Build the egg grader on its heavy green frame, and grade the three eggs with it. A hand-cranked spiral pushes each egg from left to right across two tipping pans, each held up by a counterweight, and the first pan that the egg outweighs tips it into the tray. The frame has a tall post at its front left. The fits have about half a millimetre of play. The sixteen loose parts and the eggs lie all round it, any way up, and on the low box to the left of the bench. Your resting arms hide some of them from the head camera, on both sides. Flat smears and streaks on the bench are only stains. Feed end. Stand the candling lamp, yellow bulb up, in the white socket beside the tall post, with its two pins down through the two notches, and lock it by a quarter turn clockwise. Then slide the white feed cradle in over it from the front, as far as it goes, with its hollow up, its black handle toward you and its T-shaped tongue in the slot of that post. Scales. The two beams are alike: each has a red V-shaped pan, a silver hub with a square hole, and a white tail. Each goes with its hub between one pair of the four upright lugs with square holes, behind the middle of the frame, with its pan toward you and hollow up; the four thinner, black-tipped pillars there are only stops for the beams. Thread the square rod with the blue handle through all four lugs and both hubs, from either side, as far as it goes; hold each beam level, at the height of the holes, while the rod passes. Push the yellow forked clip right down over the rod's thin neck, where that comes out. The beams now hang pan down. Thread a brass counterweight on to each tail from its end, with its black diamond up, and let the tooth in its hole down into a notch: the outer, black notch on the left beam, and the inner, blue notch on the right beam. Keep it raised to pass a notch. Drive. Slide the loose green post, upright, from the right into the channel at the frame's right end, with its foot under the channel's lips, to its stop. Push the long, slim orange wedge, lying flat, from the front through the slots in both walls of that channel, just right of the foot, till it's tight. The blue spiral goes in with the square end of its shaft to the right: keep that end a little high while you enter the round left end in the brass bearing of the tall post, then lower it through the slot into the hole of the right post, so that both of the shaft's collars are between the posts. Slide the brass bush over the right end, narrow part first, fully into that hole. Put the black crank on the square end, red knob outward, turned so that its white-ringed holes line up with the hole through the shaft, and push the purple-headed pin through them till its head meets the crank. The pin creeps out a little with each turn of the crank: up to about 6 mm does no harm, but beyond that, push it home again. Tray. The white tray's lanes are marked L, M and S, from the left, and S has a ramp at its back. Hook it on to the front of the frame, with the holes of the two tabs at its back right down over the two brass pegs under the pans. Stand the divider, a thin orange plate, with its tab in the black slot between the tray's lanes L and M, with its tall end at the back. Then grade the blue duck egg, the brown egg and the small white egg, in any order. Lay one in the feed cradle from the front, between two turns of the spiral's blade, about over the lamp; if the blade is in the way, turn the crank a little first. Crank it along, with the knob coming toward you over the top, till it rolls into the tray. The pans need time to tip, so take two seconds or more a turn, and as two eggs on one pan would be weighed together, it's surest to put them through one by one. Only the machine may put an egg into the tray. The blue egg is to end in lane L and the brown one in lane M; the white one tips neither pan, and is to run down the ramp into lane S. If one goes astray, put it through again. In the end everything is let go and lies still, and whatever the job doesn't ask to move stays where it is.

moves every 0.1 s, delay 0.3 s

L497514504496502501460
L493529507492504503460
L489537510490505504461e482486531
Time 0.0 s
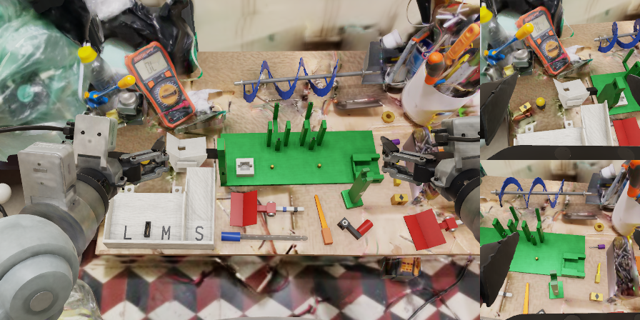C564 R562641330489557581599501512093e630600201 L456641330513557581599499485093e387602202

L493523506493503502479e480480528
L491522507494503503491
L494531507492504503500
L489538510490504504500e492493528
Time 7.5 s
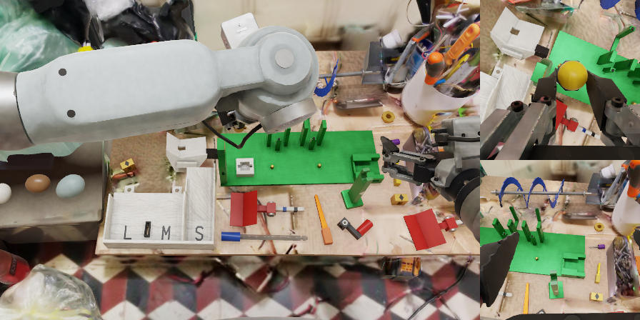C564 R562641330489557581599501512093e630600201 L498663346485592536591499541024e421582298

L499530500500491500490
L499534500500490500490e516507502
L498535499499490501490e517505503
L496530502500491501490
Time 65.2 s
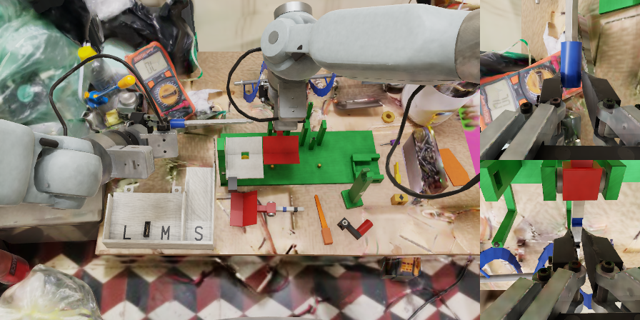C564 R517693374500596527400500500008e574567307 L463682358533567566501570429018e395554287

L504510506
L505509507
L505510505
L502506505
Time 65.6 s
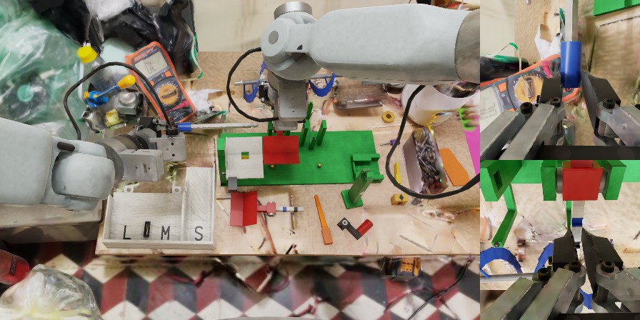C564 R517693374500596527400500500008e574567307 L465687360533567567502570429018e398559289

L502505504
L503505505
L503506504
L502505504
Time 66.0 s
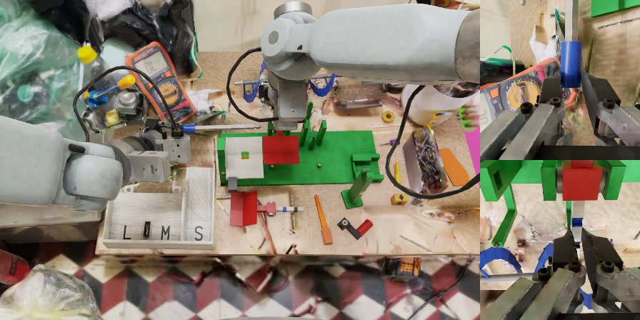C564 R517693374500596527400500500008e574567307 L467690360533567567501570429018e400562291

L502504504
L501502503
L500500503e498504498
L500499503
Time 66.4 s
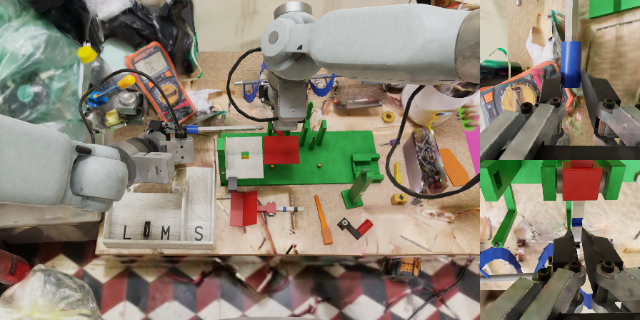C564 R517693374500596527400500500008e574567307 L468693361533567567501570429018e401563292

L499499502
L499499502
L499500502
L499500502
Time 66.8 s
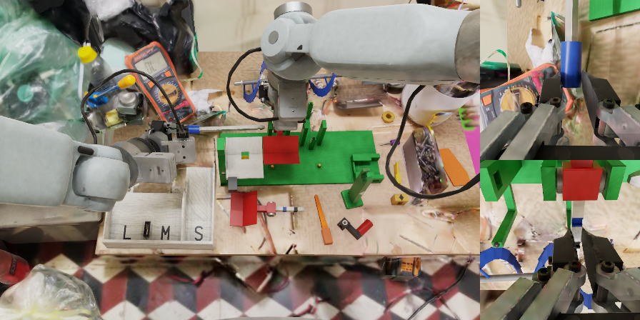C564 R517693374500596527400500500008e574567307 L468693361533567567502570429018e401565291

L499500502
L499499502
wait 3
R500499500 L503500501
L506500501501501500500
R500499499 L506500501
Re507506498 L504500501
Re508508497 L504500501
L504500500
L504500500
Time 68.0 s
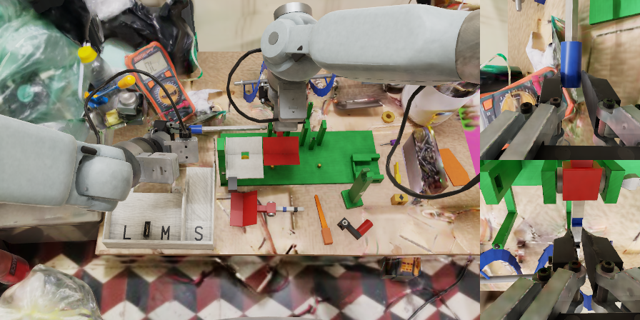C564 R517692373500596527400501499008e574568307 L470693362534566567501571429018e402565292

L504500500
L505500500
Re506507497 L504500500
Re506508497 L505500500
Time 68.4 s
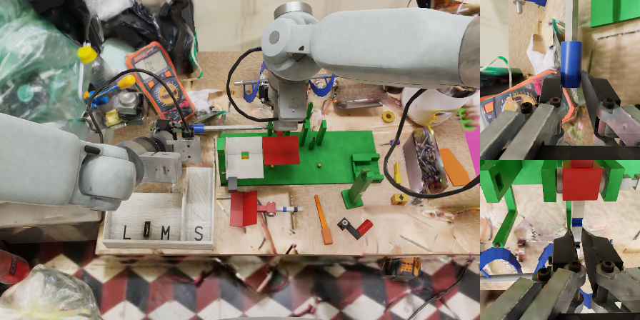C564 R517692373500596527400500500008e576570306 L471693362534566567501571429018e403565292

L506500500
L508500499
L506500499
L507500499
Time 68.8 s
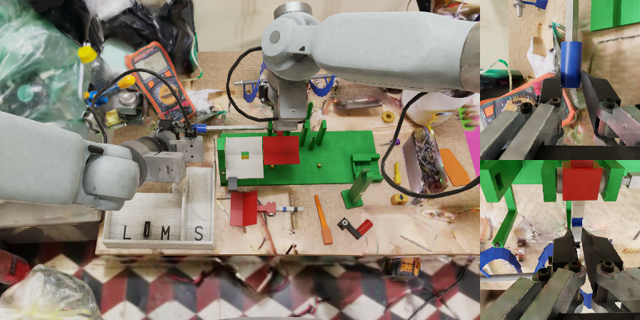C564 R517692373500596527400500500008e577571306 L473693362534566567501571429018e403566293

Re505506498 L509500499
Re505507497 L509500499
L510499499
L512499499
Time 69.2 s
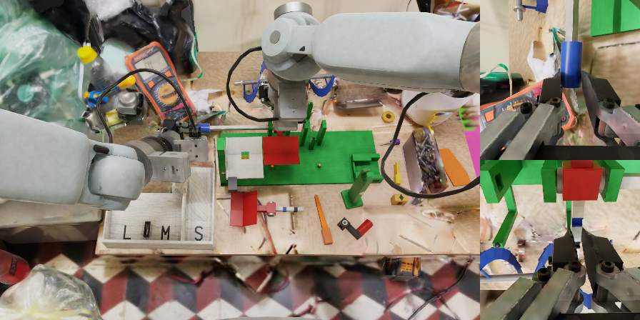C564 R517692373500596527400501499008e577572305 L474693362533566567501571430018e405566293

L510499499
L510499498
L511499498
Re504506497 L511499498
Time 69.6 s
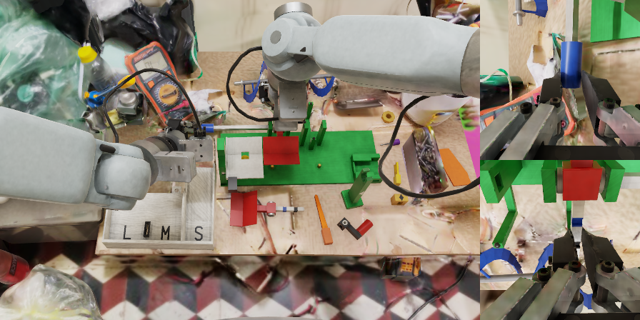C564 R517692373500596527400500500008e578574305 L476693362533566567501571429018e406567294

Re505507497 L514498498
L515498498
L512498498
L511499498
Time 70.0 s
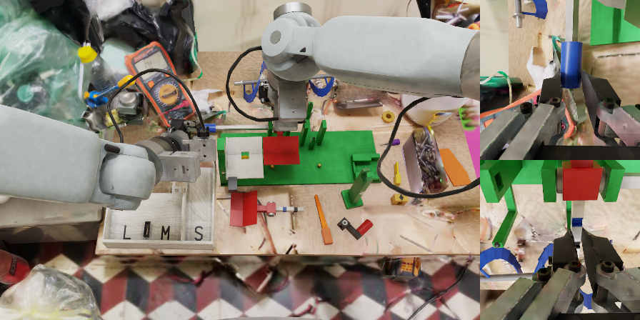C564 R517692373500596527400500500008e578575304 L478693362532566567501571430018e407567295

L512499498
L511499498
L510499498
Re504505498 L512499498
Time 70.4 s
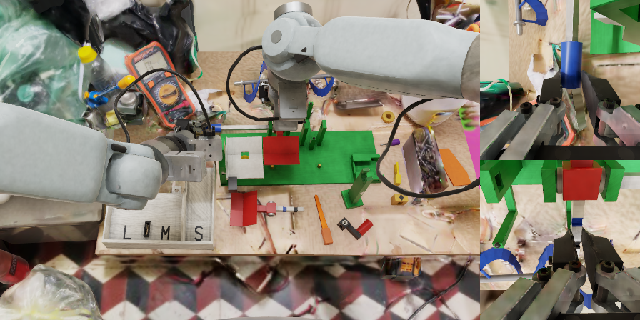C564 R517692373500596527400500500008e579576304 L481693362533566567501571430018e408568295

Re504506497 L512499498
L514498498e501504499
L500500500500500500500
R500500500 L500500500
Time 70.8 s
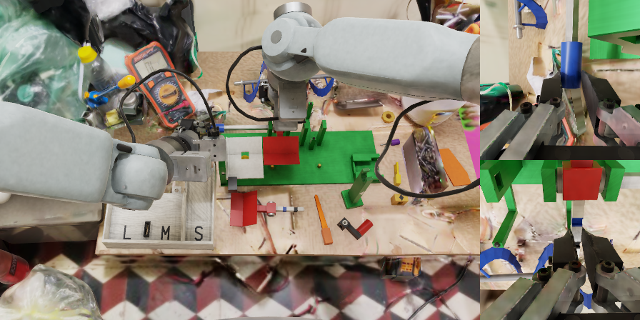C564 R517692373500596527400500500008e579576304 L481693362532567568501571430018e408568296

hold
hold
hold
L499500498500499501500
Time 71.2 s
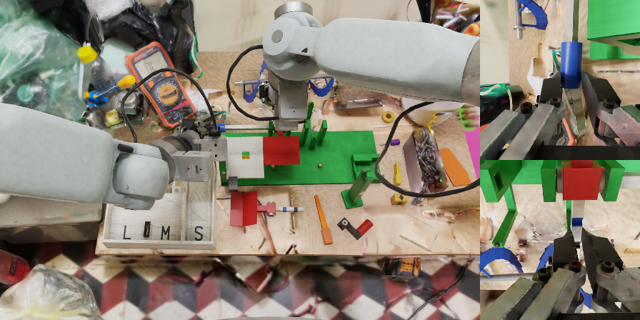C564 R518692373501596527400501500008e579577303 L482693362532567568501571430018e408569295

L496499497499498501500
L497499497
L498500499
L501500499
L502500499
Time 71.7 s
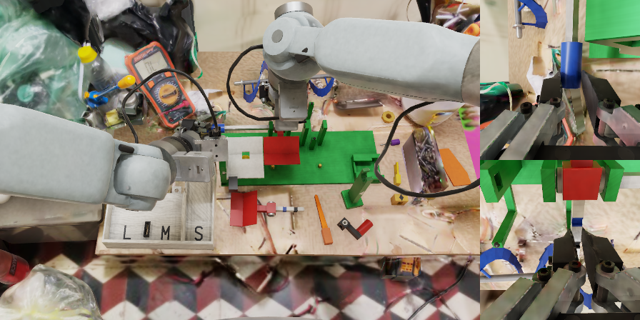C564 R518692373500596527400500500008e579577303 L481693362530567568501571429018e408569295

L503500499
L503500500
L503500499
L504500499
L504500499
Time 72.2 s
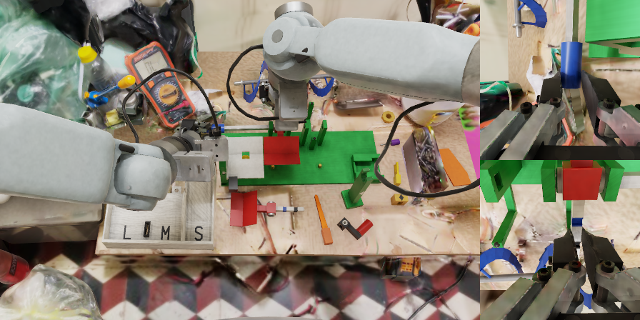C564 R518692373500596527400500500008e579577303 L482693362530567568501571429018e408569295

L505500499
L506500500
L508500500
L506500499
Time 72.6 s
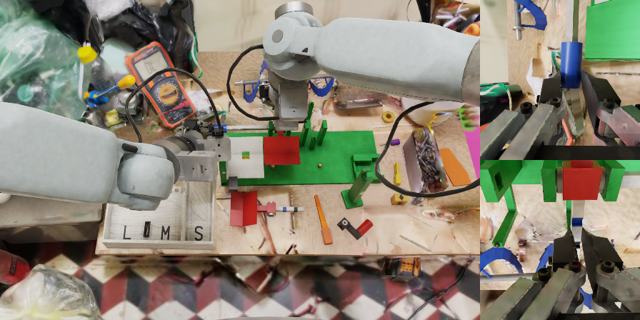C564 R518692373500596527400500500008e579577303 L483693362530567568501570429018e409569296

L505500500
L506500500
L505500500
hold
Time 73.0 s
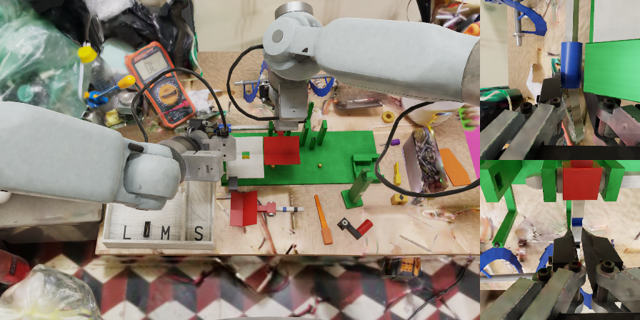C564 R518692373500596527400500500008e579577303 L485693362530567567501570429018e410570296

hold
L499501500
L498501500
hold
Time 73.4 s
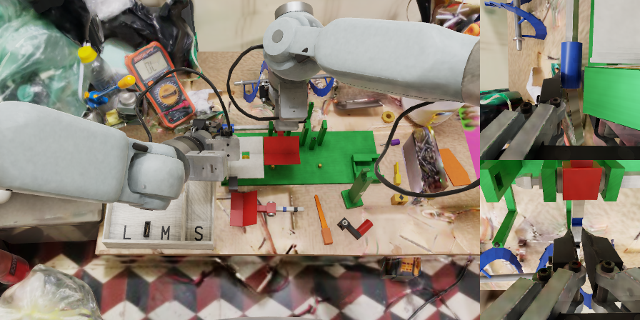C564 R518692373500596527400500500008e579577303 L487693362530567567502570429018e411570297

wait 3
R499500500500500500507 L498501500500500501507
L498501500
R499500501500500500514 L498500500500500500514
R499500501500500500509 L498500500500500500508
R499500500500500500507 L499500500500500500505
hold
L500500500
